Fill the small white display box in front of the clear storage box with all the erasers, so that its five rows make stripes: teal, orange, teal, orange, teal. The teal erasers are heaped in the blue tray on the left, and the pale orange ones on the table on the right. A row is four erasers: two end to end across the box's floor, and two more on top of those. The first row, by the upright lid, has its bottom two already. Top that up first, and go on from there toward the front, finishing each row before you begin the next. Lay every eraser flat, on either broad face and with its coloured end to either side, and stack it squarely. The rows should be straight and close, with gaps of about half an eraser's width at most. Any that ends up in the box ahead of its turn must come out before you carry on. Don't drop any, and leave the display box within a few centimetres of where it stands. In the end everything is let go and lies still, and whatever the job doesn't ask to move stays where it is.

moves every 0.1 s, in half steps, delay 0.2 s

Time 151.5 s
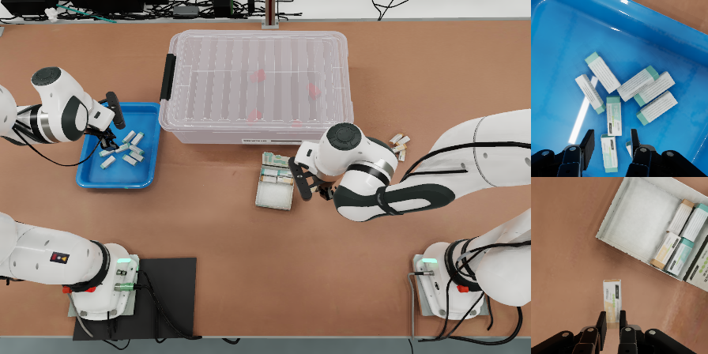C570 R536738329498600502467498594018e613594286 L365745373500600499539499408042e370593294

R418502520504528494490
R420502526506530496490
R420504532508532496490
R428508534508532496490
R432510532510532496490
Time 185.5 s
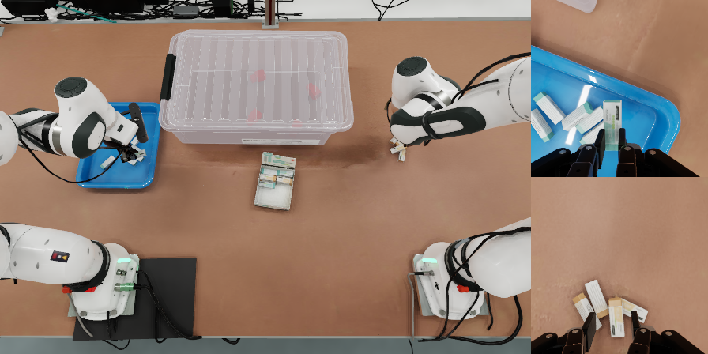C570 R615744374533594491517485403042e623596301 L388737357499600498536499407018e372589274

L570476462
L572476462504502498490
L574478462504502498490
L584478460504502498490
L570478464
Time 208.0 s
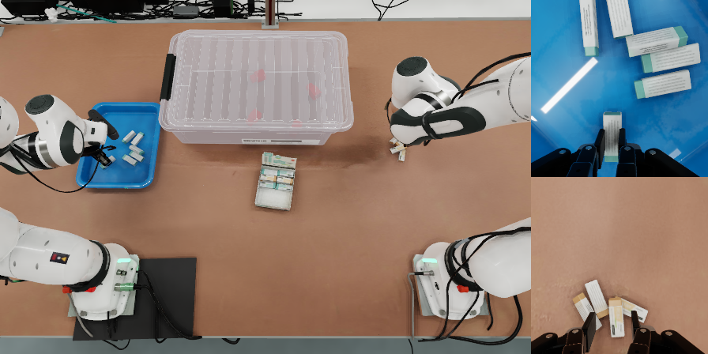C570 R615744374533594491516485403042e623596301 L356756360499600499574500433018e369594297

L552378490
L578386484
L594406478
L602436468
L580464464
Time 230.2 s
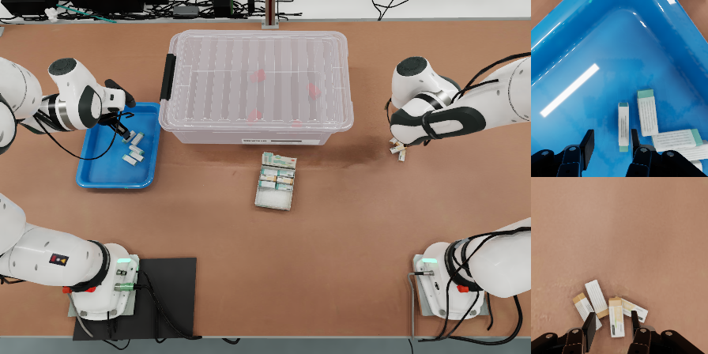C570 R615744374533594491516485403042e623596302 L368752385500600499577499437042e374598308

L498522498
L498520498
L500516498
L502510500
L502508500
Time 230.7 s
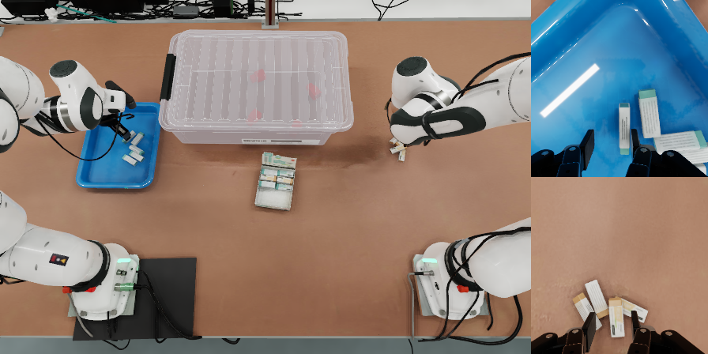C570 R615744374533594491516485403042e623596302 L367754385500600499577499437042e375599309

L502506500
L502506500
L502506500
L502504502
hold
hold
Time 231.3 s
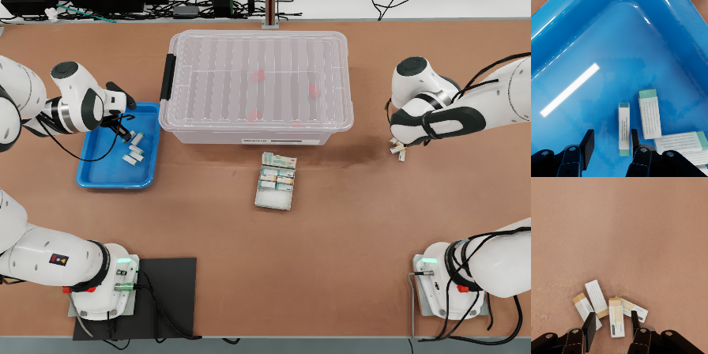C570 R615744374533594491516485403042e623596302 L367755385500600499577499437042e375599310

hold
hold
hold
hold
hold
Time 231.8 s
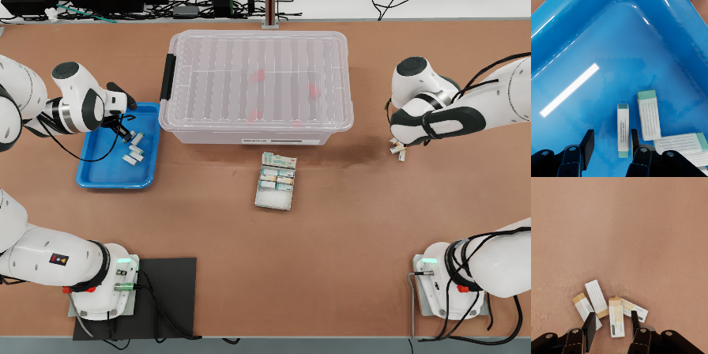C570 R615744374533594491516485403042e623596302 L367755385500600499577499437042e375600310

L496498502500500502500
L492496506
L488496508
L484494510
L482496510
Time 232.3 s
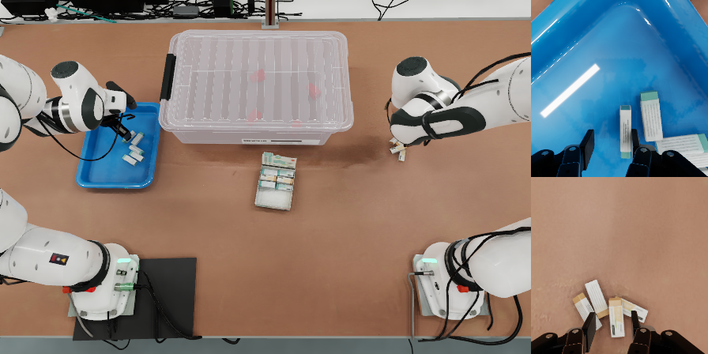C570 R615744374533594491516485403042e623596302 L367755386500600499577499437042e375600311

L480496510
L478494508
L478494508
L486480500
L494468496
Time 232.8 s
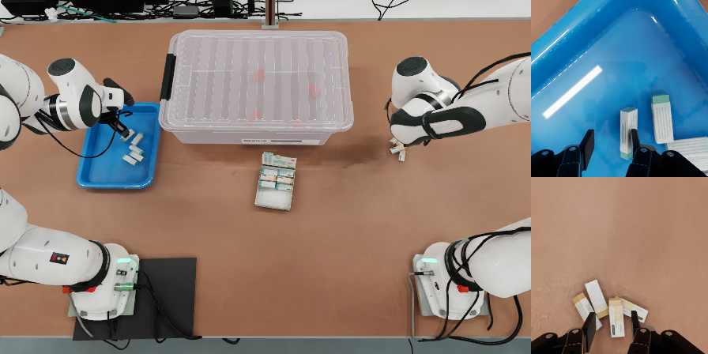C570 R615744374533594491516485403042e623596302 L365754388500600501578501437042e374600311

L512462486
L524454480
L524458476
L516464476
L506472476
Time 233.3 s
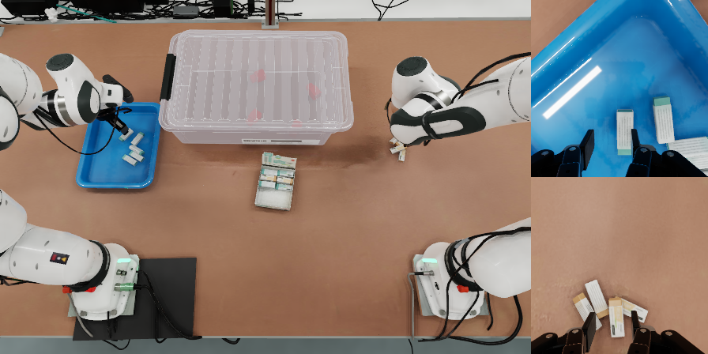C570 R615744374533594491516485403042e623596302 L366751390500600500577500436042e374599310

L498480474
L496482474
L496482474
L498482478
L502486484
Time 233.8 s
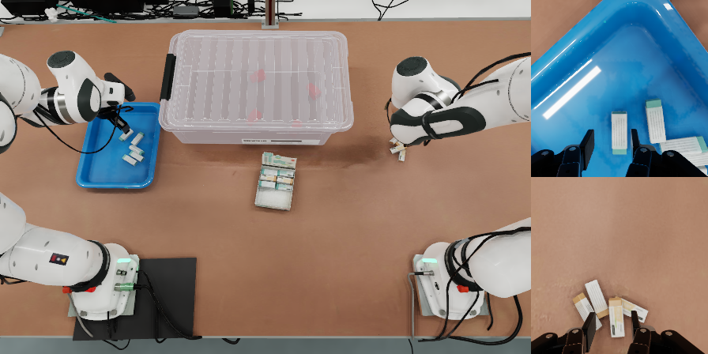C570 R615744374533594491516485403042e623596302 L368749389500600500577500436042e374598308

L502490490
L502498496
hold
L498504504
L498506506
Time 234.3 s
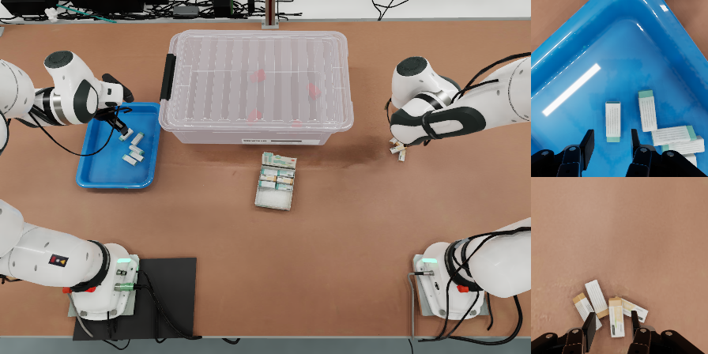C570 R615744374533594491516485403042e623596302 L368747386500600499577500437042e374597305

L498504506
L498504506
L498504506
L498504506
L498504506
L498504506
L500516510504502500500
L500528514504506502500
L500526514504506502500
L502532512504504502500
L502530512
L504524510
L506522510
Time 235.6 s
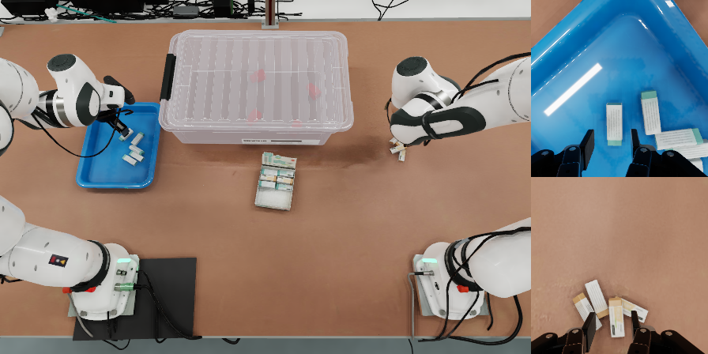C570 R615744374533594491516485403042e623596302 L367750387499600500577501437042e374598307

L506520510
L508520510504500500500
L508522510
L508522506
L508522502500498498500
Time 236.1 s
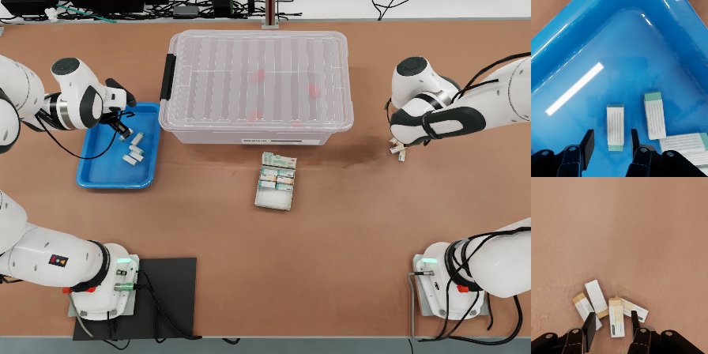C570 R615744374533594491516485403042e623596302 L367753387497600500577502436042e375599309

L510518502
L510512506
L512508508
L512506508
L512506506
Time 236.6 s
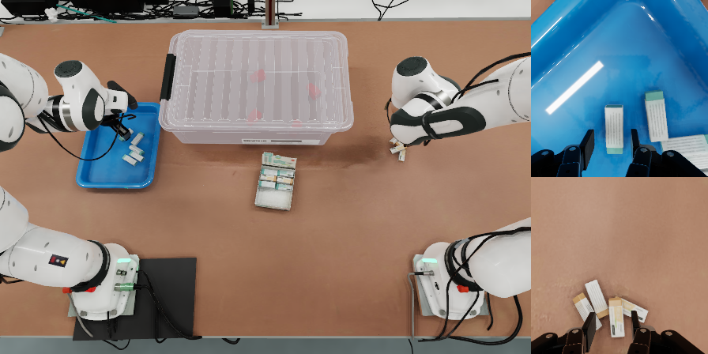C570 R615744374533594491516485403042e623596302 L366755386497600499577502436042e375600311

L512506506
L508506506
L504506506
L500504504
L496502502
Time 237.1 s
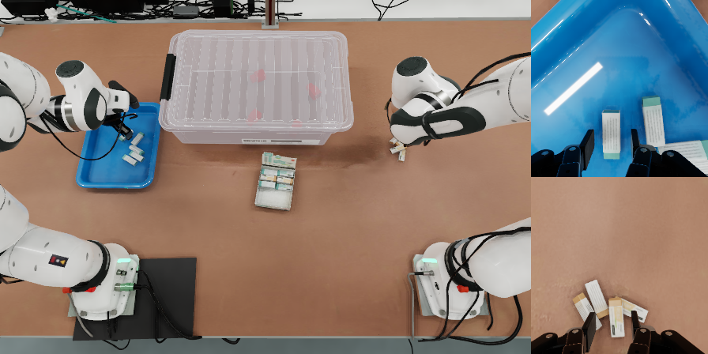C570 R615744374533594491516485403042e623596302 L368755387498600500578501437042e376600312

L496500500
hold
hold
hold
hold
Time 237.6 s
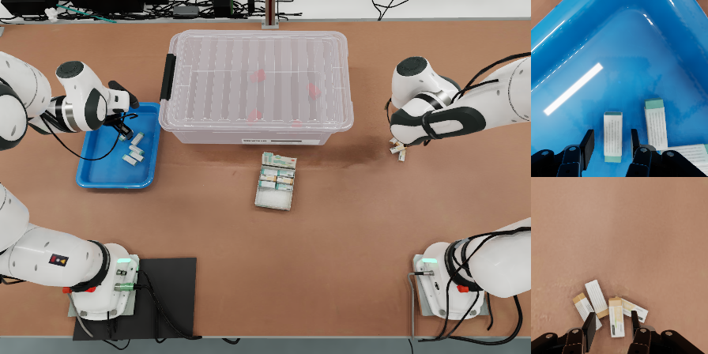C570 R615744374533594491516485403042e623596302 L368756387498600500578502438042e376601312

hold
hold
hold
hold
L500498500500500500460
L500498500500500500460
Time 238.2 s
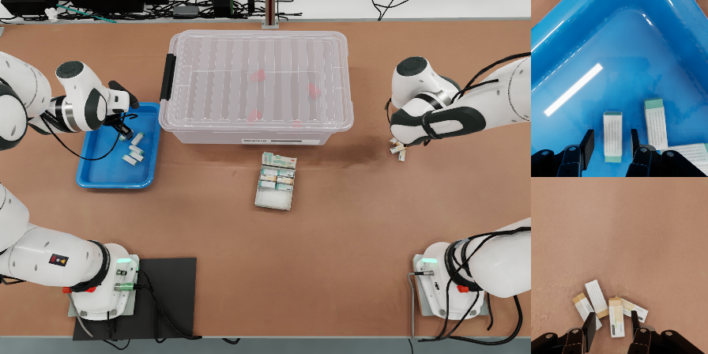C570 R615744374533594491516485403042e623596302 L368756387498600500578501437042e376601312

L500498500500500500461
L500498500500500500478
L500498500500500500481
L500498500500500500482
L500474498500500500482
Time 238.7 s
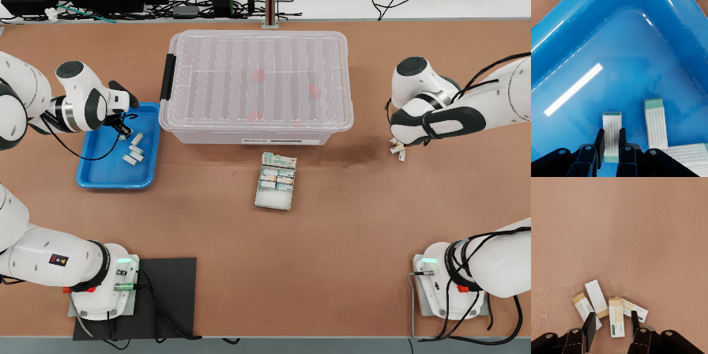C570 R615744374533594491516485403042e623596302 L368756387498600500578501437019e375600311

L500450498
L514412480500502500490
L526380458498504500490
L540390432498508502490
L552412410498508500490
L556440394498508500490
L540468408498506502490
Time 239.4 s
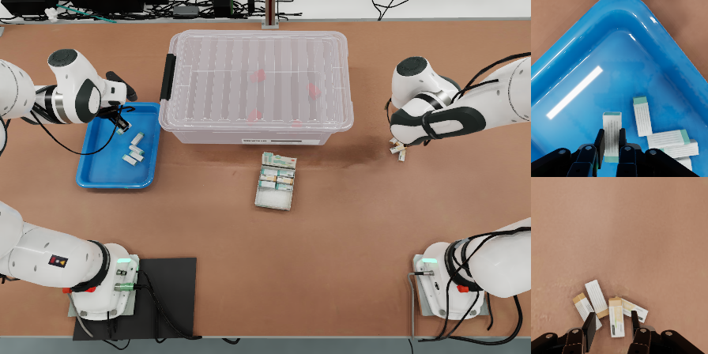C570 R615744374533594491516485403042e623596302 L372743386499600501575501434018e374595301

L540476410498506502490
L544476412498508502490
L552474408498510502490
L544476424498508504490
L548474424498508504490
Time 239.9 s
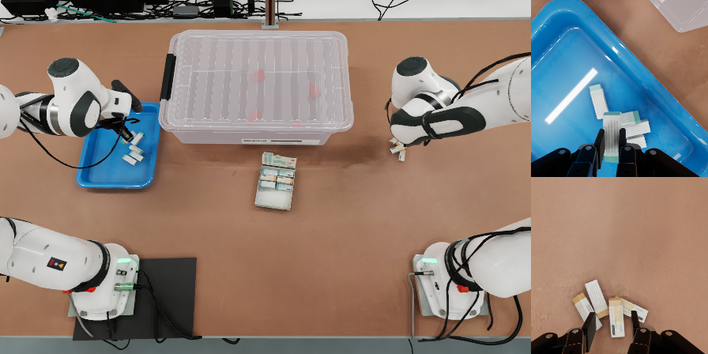C570 R615744374533594491516485403042e623596302 L381737373500600501571500429018e371591286

L552474424500508502490
L560474420500510502490
L548478432500508502490
L554480434500508504490
L560482438500508504490
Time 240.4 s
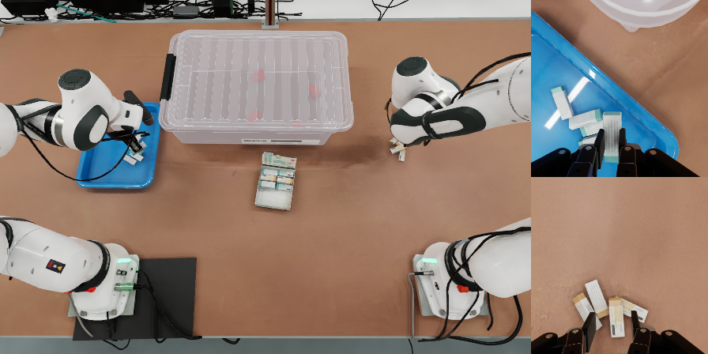C570 R615744374533594491516485403042e623596302 L392735362501600500565500424018e370589277

L572482436498508502490
L558486446498506502490
L564488448498506502490
L568488450500506502490
L580490448498506502490
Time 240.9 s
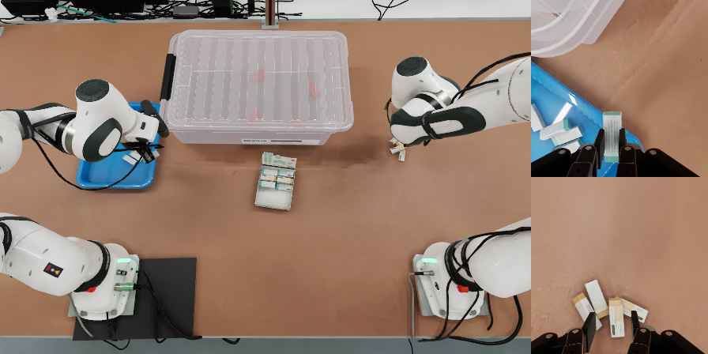C570 R615744374533594491516485403042e623596302 L404733354500600500559500419018e369589271

L566490454
L568492458498504500490
L572492462498506500490
L584492464498508502490
L570494472
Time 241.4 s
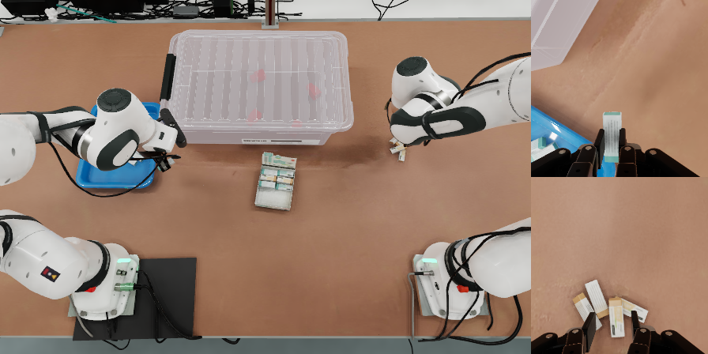C570 R615744374533594491516485403042e623596302 L417732347500600500554500416018e371589270

L576498476498506502490
L580504478496506502490
L592510478496506504490
L576512482496504504490
L582514482496504504490
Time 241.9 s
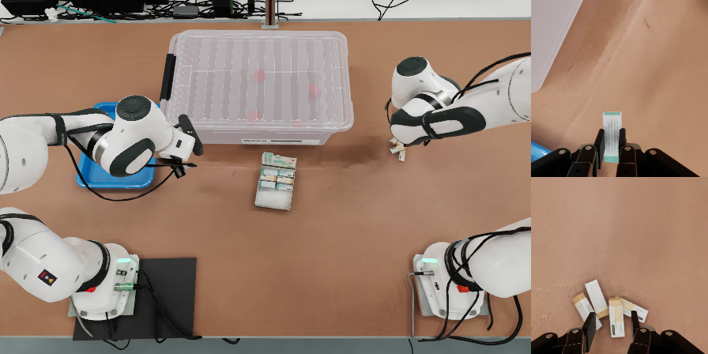C570 R615744374533594491516485403042e623596302 L430731343501600502547501412018e372589270

L586516484496506504490
L596516484496508504490
L580514486496504504490
L584516488496506504490
L586518490496506504490
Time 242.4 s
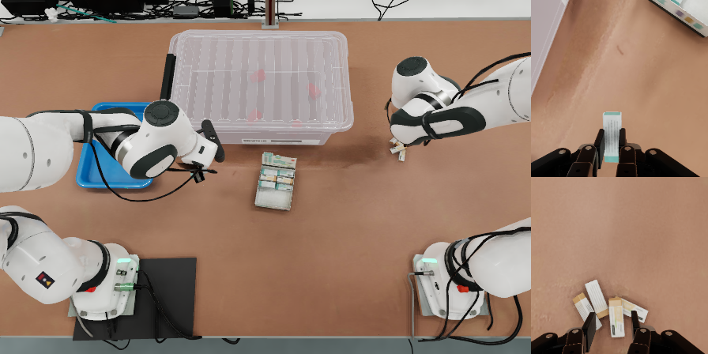C570 R615744374533594491516485403042e623596302 L445731340501600502541501409018e378590275

L594518488498508504490
L576516490498506504490
L578518490502506506490
L580518494504508506490
L592518494506508506490
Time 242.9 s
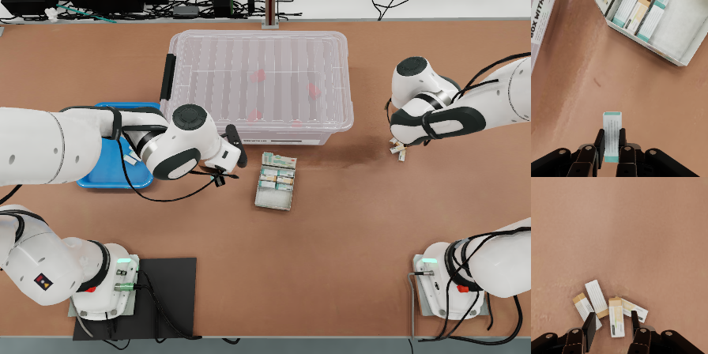C570 R615744374533594491516485403042e623596302 L461732337502600501535500406018e386591281

L576516494506506506490
L580518494506508506490
L582520496508508506490
L584520496510510506490
L592522494512512506490
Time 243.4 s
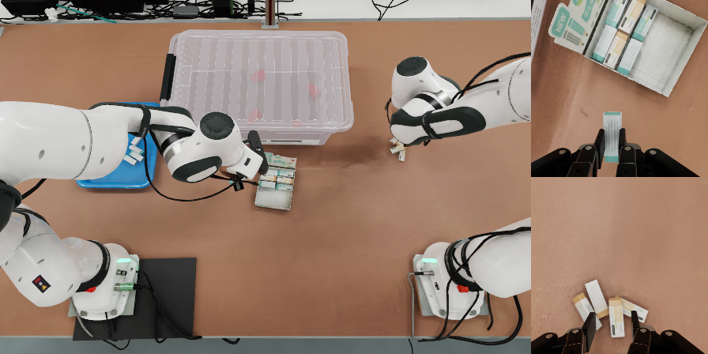C570 R615744374533594491516485403042e623596302 L475734336502600504529503404018e393594287

L598524492512514506490
L576522496510510506490
L572524498510510506490
L568524502514512506490
L568524504516514506490
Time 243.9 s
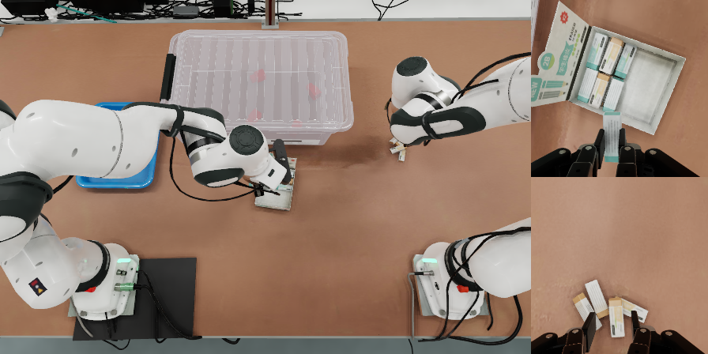C570 R615744374533594491516485403042e623596302 L491735334503600509519509402018e401598291

L568526502518516506490
L562528504518516508490
L554530508518516508490
L536526510514510508490
L530524514516510506490
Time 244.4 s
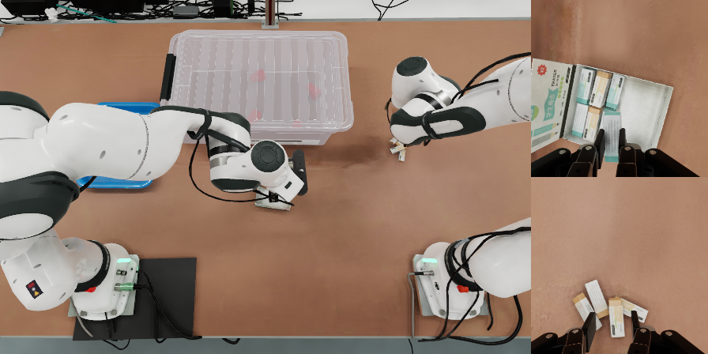C570 R615744374533594491516485403042e623596302 L503738332504599517507516402018e409602293

L524522516516510506490
L520520514516508506490
L518520512516508506490
L518522510516508506490e526520508
L516524512516508506490e526520508
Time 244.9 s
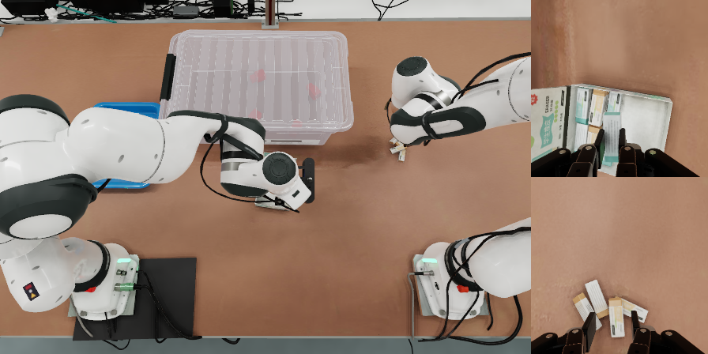C570 R615744374533594491516485403042e623596302 L508740332504597522498522403018e413605294

L514526512514506506490
L510528510510504504490
L508524508510500504490
L506518508508498504490
L506514508508498502490
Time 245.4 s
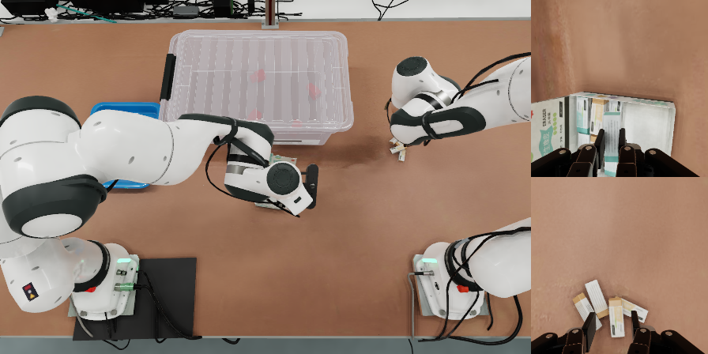C570 R615744374533594491516485403042e623596302 L510743333504596527491528404018e416607295

L506510508508498502490
L504508510506498502490
L504508508506496502490
L502508508506496502490
L502508506
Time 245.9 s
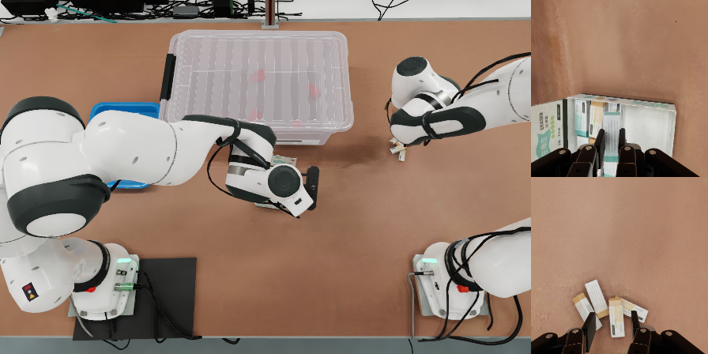C570 R615744374533594491516485403042e623596302 L510744333504596528490529405018e417608295

L502506504
hold
hold
L498496502
L496496500
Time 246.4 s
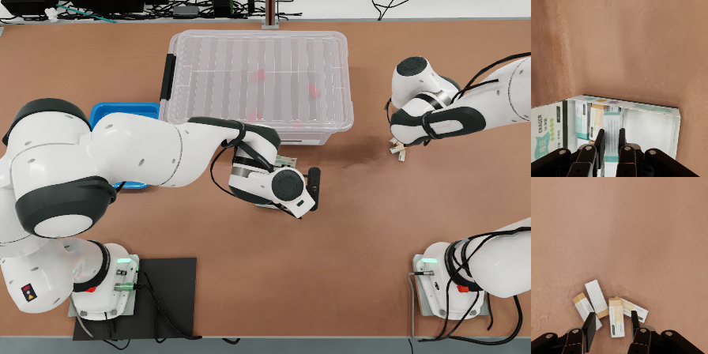C570 R615744374533594491516485403042e623596302 L511746333503595531492531405018e419609295

L496496498
L496496498
L496496498
L496496498
L496496498
R502506498508500504493 L498502502500504500490
R502510496516498508493 L498508504500506502490
R506518490524494510494 L500514504500510502490
R512522482528492512500 L500520506500512502490
R514520480520492508500 L504524504498512502490
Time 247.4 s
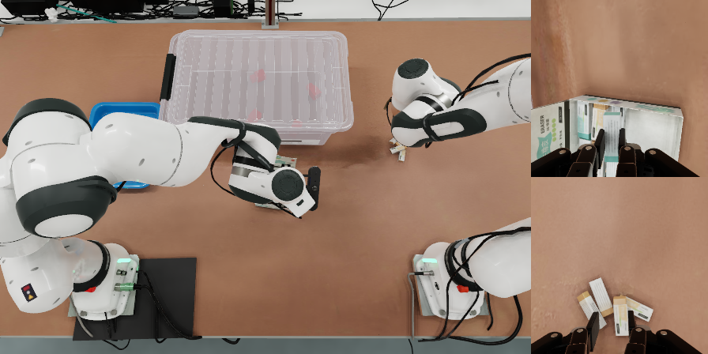C570 R615745376531595495518490402035e623596302 L511745334503595531491531406018e419609295

R514514480510492504500 L506526502498512500490
R510502486504496502500 L508524500496512498490
R508500496502496500500 L510518500496510498490
R508502498502496500500 L510516500496508498490
R508504498 L510512500496506498490
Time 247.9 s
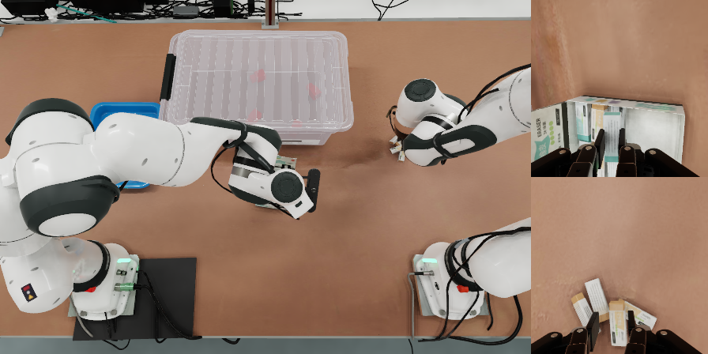C570 R616751374528596505523499403035e624596302 L511747334503595532487532406018e419610296

R510508498502496500500 L510512500496506498490
R510514498 L510512500496506498490
R512516496500498498500 L508512502
R512520492 L506510502
R510514494 L504506502
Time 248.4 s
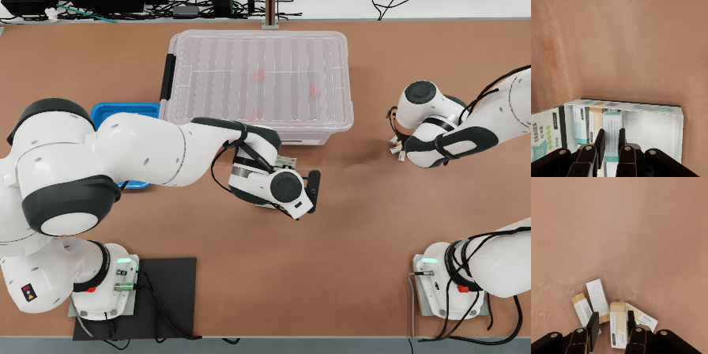C570 R617751374528596507525499403035e624596302 L511748334504595532484532406018e420610296

R508510496 L504500502
R506504498 L504498500
R506502500 L502496498
R506502500 L500498496
R506502500 L500498496
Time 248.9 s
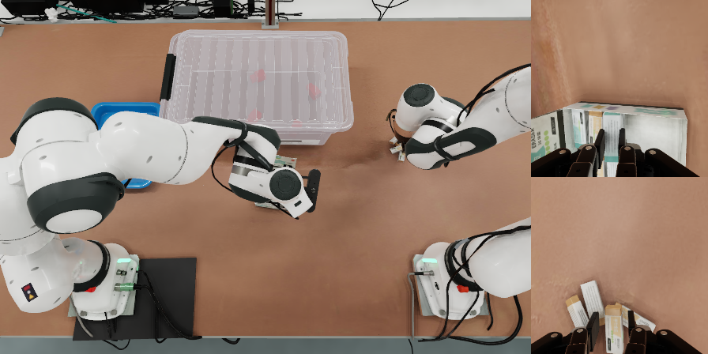C570 R617753373529596506526499403035e624597304 L512749335505595531484531406018e420611297

R504502500 L500498496
R504502498 L500498496
L500498496
L500498496
L500498496
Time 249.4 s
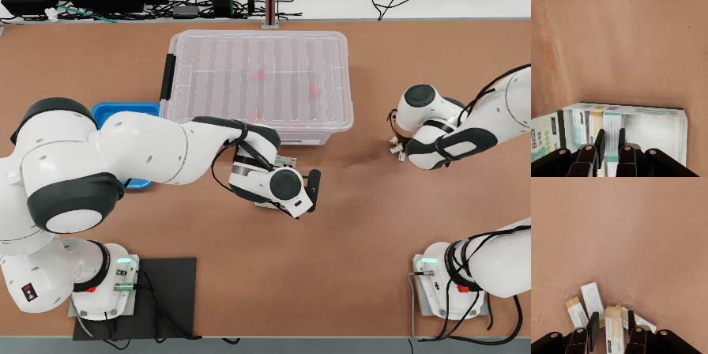C570 R618753373529596507525499403035e624597304 L512749335505595531484531406018e420611297

L500498496
hold
hold
hold
hold
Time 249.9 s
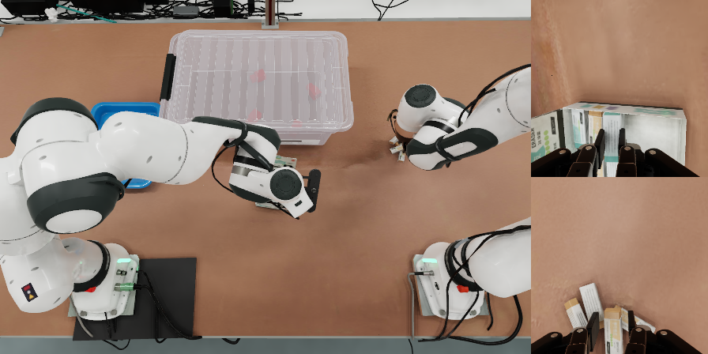C570 R618753373529596507525499403035e624597304 L512749335505595530484531406018e420611297

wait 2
L500500502500494498490
L502502502500490496490
L502506504500490494490
L504508506502494494490
L502512506502498496490
L502516508502502498490
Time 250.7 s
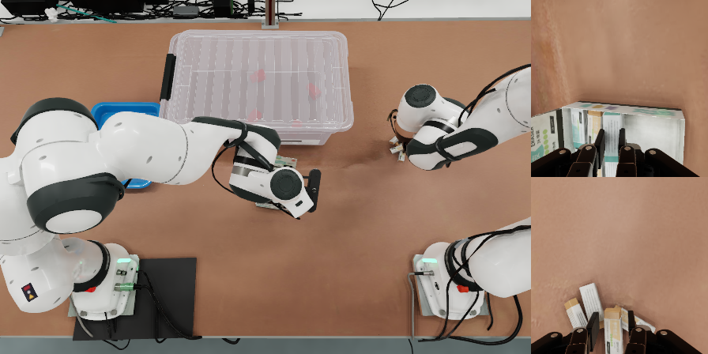C570 R618753373529596507525499403035e624597304 L512749334505595530486530406018e420611297

L502520508
L502524508502504498490
L502520510
L504516510
L506512512504504496490
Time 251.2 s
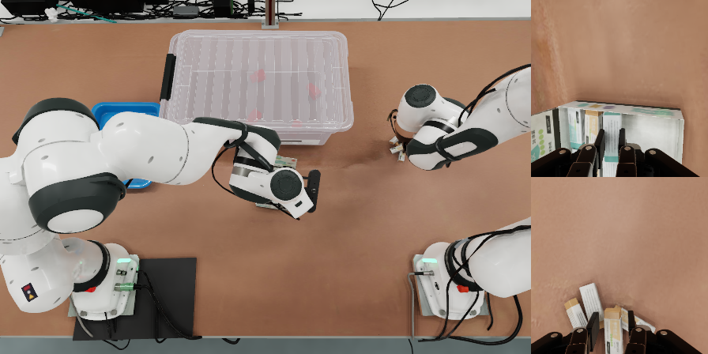C570 R618753373529596507525499403035e624597304 L512750334504595529486530406018e421611297

L506510512504504496490
L506510512504504496490
L506510512504504496490
L504510510
L502508506
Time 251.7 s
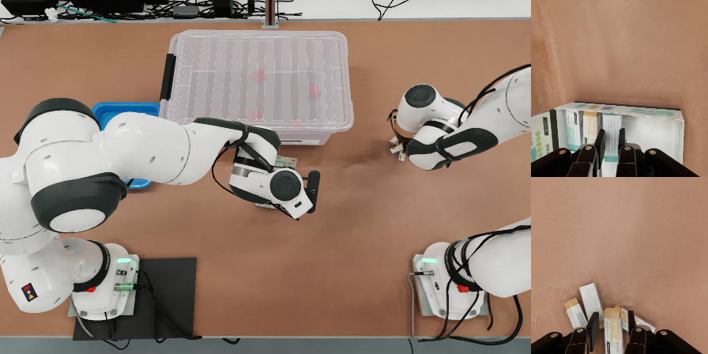C570 R618753373529596507525499403035e624597304 L512751334505595530484530406018e421612298

L502504502
hold
L502496498
hold
hold
